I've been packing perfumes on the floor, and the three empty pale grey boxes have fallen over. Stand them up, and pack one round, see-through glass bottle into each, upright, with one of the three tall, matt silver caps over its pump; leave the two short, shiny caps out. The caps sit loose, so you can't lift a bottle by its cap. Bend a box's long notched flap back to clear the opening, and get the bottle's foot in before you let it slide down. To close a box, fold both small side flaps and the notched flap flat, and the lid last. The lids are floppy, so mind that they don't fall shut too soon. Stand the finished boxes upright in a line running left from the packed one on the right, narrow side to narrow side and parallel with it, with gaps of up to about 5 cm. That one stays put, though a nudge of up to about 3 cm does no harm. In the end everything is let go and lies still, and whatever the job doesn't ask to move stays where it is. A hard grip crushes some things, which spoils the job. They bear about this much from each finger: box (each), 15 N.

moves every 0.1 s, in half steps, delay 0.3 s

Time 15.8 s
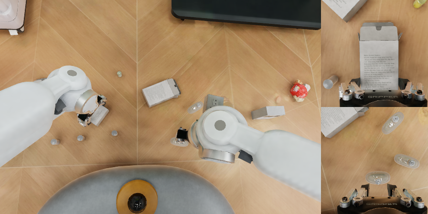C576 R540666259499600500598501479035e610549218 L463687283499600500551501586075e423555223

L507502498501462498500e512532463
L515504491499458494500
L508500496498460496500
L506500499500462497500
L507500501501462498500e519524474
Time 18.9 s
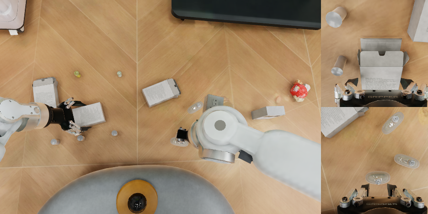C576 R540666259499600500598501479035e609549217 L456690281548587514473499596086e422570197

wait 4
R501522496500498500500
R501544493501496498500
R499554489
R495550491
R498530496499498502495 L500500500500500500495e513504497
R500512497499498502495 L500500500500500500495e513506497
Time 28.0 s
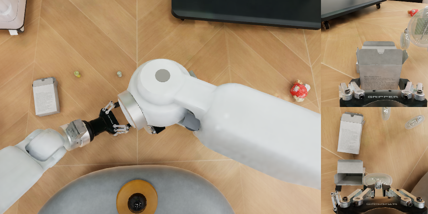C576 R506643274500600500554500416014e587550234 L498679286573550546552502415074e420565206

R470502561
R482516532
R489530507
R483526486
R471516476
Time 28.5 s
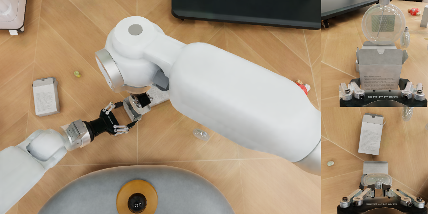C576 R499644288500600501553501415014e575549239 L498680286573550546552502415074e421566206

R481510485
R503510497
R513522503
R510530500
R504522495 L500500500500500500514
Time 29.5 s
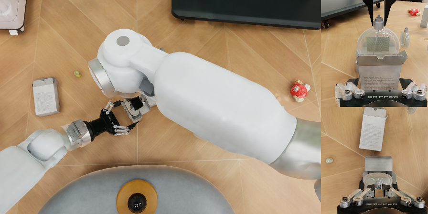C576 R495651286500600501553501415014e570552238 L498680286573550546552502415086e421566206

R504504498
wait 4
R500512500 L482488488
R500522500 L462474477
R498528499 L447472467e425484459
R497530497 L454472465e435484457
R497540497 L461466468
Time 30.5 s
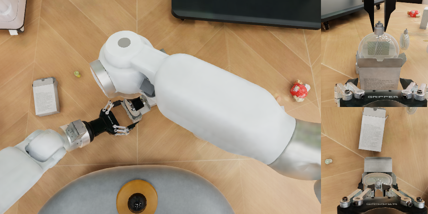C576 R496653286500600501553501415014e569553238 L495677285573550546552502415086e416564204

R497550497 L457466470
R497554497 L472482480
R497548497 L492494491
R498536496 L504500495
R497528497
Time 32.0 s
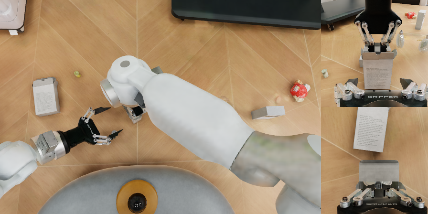C576 R496674286500600501553501415014e559557234 L485670278574550546552502415086e401559196

R496500499500502500514
R496500499500502500510
R494500498500500500507
R496500499
hold
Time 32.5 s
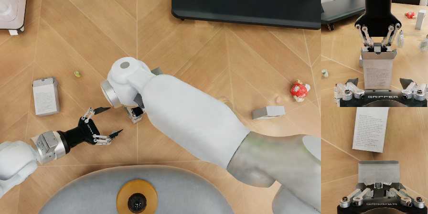C576 R496675286501600501552500415023e558558233 L485670277574550546552502415086e401559196

hold
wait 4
R500454500 L498474496493500512500
R500408500 L495446491484500526500
R504388508 L506414492486502527500
R511392509 L519408492485504524500
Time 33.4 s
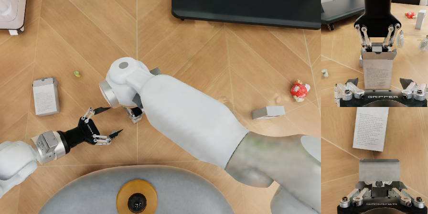C576 R496673285501600500552499414023e561557234 L483671276570555545553501415086e399557196

R540434502502500501540 L518428484486504520500
R561470501502500501540 L510442490489502517500
R580492494500500500540 L506456487489502517500
R579494492499500502536 L503474487490502518492
R577494491499500502524 L500492482490500518492
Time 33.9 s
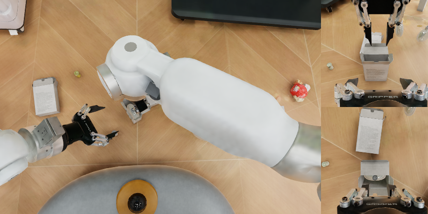C576 R503653286501600501552501415052e575552236 L482656273555576534552501415086e387546197

R578494494500500500513 L499504476489500517484
R548496495 L506500484492502509484
R548496495e538500476 L506514492494502511484
R558494493e547498471 L501532493490500515484
R582496492 L504540493488500518484
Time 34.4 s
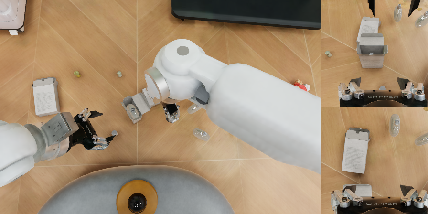C576 R521652284501600501552500415087e591550232 L480654269542587527551502414069e387544201

R552496496 L503524500493500512484e521500538
R547496497 L503524500494500511489e524496543
R556494495 L495536496490502518495
R580496494 L501544493486502520500
R552496496 L500526500493502512500
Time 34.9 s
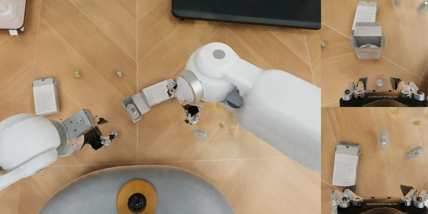C576 R532651283500600501553501415087e601548227 L480662268530593520552502414044e393546208

R549496494 L489528504496502515500
R559494494 L491540495490500518500e553472577
R578496494e542490462 L500540497489502520500
R552496496e528498469 L492526506496502515500
R536496494 L488512505499502507500
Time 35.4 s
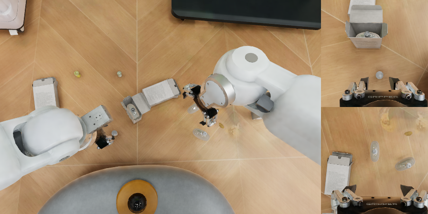C576 R548651282500600501553500415087e609545222 L480672265517598510552499415043e402542222

R537496496 L494504501e512478526
R541496497 Le516472531
R531498497 L501498506
R523498498 L497498503
R520498498 Le512478523
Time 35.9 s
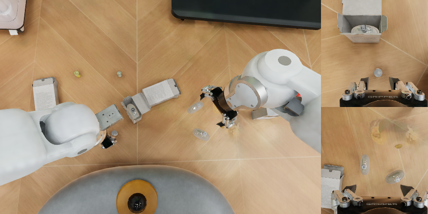C576 R559650281500600501553500415087e616543217 L479675265512599508551501414043e410538233

R520496498 Le517470530
R517496498e508504484 L497498503
R517498498e506506484
R515498497 Le518474525
R511498499 Le523468532
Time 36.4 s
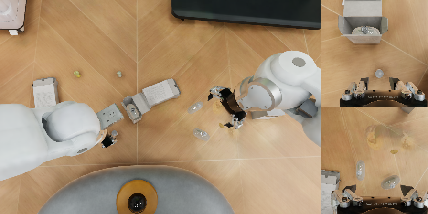C576 R564649281500600501553501415087e618542214 L479675266511599508551501414043e413534237

R507498501 L496500505
L496500502
hold
hold
hold
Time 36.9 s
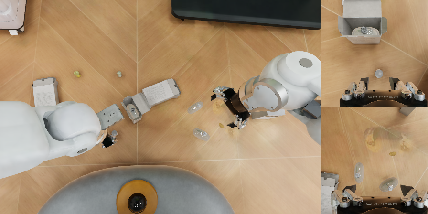C576 R565650280500600501553500415087e619542213 L479675265511599508551501414043e415531240

hold
hold
hold
hold
L504526501
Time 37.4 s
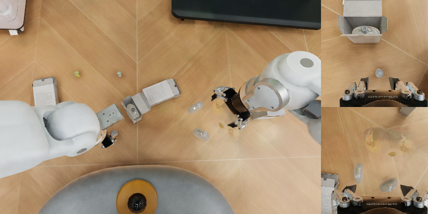C576 R566649280500600501553500415087e619542213 L479675265511599508551501414043e416531240

L507550501
L504564495
L500566497
L497540500e531520500
L496516499e515504504
L495502503500500500494
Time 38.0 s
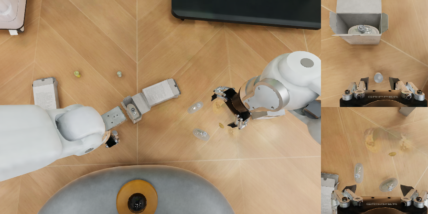C576 R566649280500600501553500415087e619542213 L481685266512599508551501414043e421536240

L497500503500500500494
L497500500500500500488
L497500500500500500488
L498500499500500500488
L498500499500500500488
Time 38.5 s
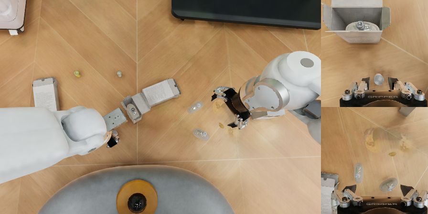C576 R566649280500600501553500415087e619542213 L481687266512599508551501414035e424538240

L498500499500500500488
L499500502500500500488
L500500500500500500489
L500500500500500500494
L500500500500500500494
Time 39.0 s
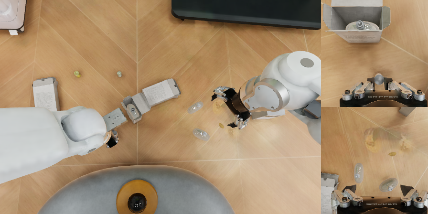C576 R566649280500600501553500415087e619542213 L481687266512599508551501414019e424538240

L500500500500500500494
L500500500500500500504
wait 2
L502458501
L502416504
L511392512
L520390511
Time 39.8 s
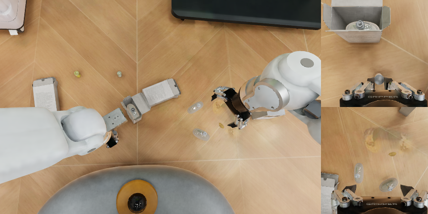C576 R566649280500600501553500415088e619542213 L480685265511599508551501414019e422534241

L521392509e478418526
L518392512e487414528
L514398517
L514406517
L530436535
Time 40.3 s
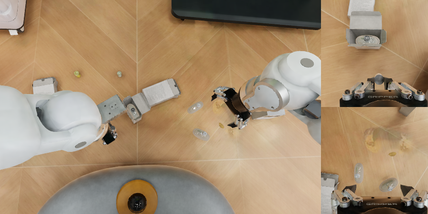C576 R566649280500600501553500415088e619542213 L483658268512599508552501414019e415519245

L540466552e550460531
L537484549e563462534
L520500542
L511516530
L513520519e547494515
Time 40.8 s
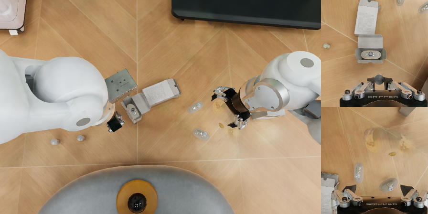C576 R566649280500600501553500415088e619542213 L489645276512599507551500414019e418507250

L513516516e548488517
L506510518
L503510515
L508510509
L511510506e529496509
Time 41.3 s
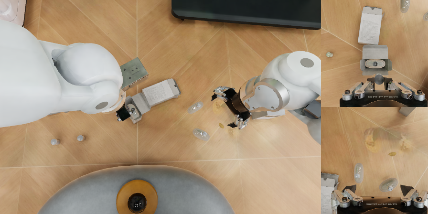C576 R566649280500600501553500415088e619542213 L492648282512599508551501414019e428504254

L509510508e532494508
L504506508
L501504506
hold
L504502498
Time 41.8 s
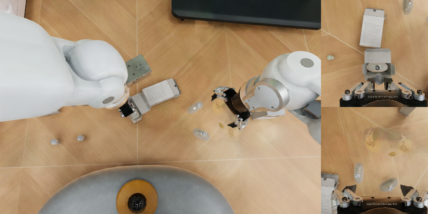C576 R566649280500600501553500415088e619542213 L493650284512599508551501414019e433504255

L503502497
L504502495
L503500497
hold
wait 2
L515518504500504500500
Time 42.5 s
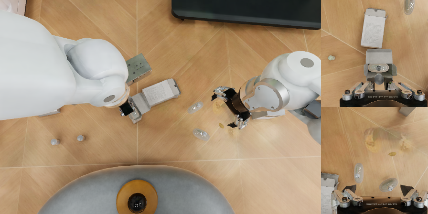C576 R566649280500600501553500415088e619542213 L494650285512599508551501414019e434506255

L528538507
L521556507
L502558504
L492544504
L495536503
L499532504
L499528502
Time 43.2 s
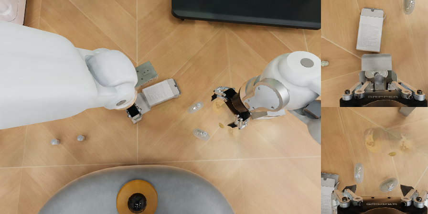C576 R566649280500600501553500415088e619542213 L497661285512599507550500413019e440513254

L499522502e498528490
L497518503e495526491
L500516500
L497516503
L497516503
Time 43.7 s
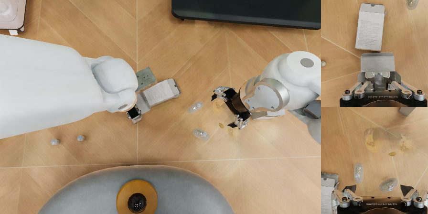C576 R566649280500600501553500415088e619542213 L498667285512599508549501413019e442519253

L499516502
L497512500
L499506502
hold
L499500502500502500514
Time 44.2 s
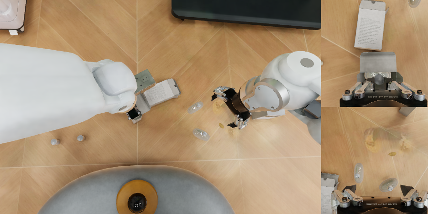C576 R566649280500600501553500415088e619542213 L497671285512599508550501413019e442523252

L499500502500502500509
L499500502500500500506
hold
hold
hold
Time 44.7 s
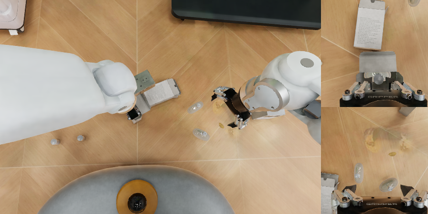C576 R566649280500600501553500415088e619542213 L497671285512599507549500413028e442522252

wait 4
L497476500
L497454500500498500500
L496442502502496501500
L498442499
L501466496498498499540
L501486498498498499540
L498500496499500502540
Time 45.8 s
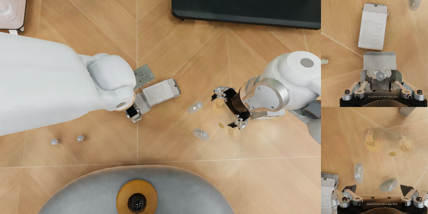C576 R566649280500600501553500415088e619542213 L496662285511599508551501414028e439517253

L500500497499500502540
L501500498500500500532
L500500500500500500519
L500500500500500500506
hold
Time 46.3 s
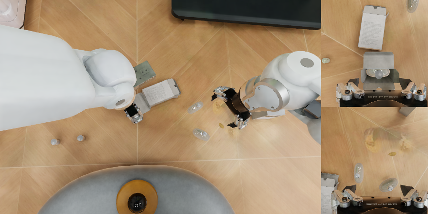C576 R566649280500600501553500415088e619542213 L496660285511599508551501414095e437514254

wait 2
L500524500
L502550501
L501540496500500500495
L500518497500500500495
L500502503500500500490
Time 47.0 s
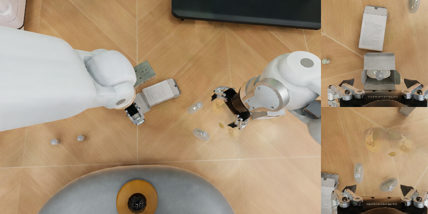C576 R566649280500600501553500415088e619542213 L497664286511599508551501414101e438516253

L500500503500500500490
L501500498500502500490
L501502498500502500490
L501502498500500500492e494506498
L500500500500500500495
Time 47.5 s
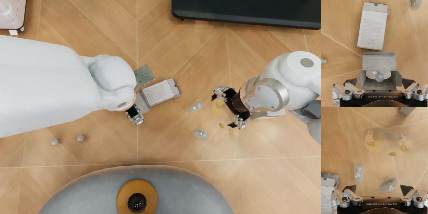C576 R566649280500600501553500415088e619542213 L497666286511599508552501414088e440519253

hold
hold
hold
hold
L498492499
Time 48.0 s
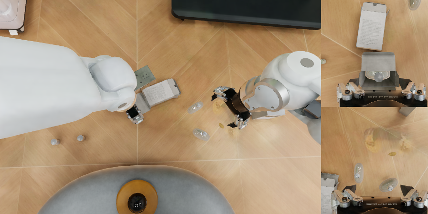C576 R566649280500600501553500415088e619542213 L497666285511599507551500414080e439519252

L498482499
L502486501500500500495
L502494501500500500495
L503500500500500500490
L503500500500500500490
L501500498500500500490
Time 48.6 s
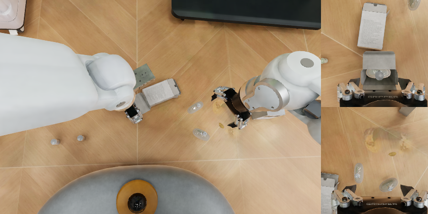C576 R566649280500600501553500415088e619542213 L496664286511599507551501414077e438518253

L501500498500500500490
L503500500500500500490
L503500500500500500490
L503500500500500500490
L500500500500500500493
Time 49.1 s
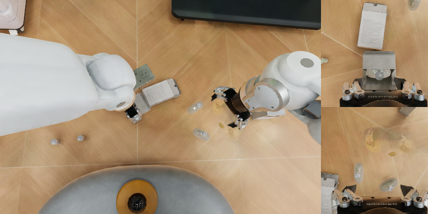C576 R566649280500600501553500415088e619542213 L496664285511599507551501414060e438518253

hold
hold
hold
hold
L500502500500500500495
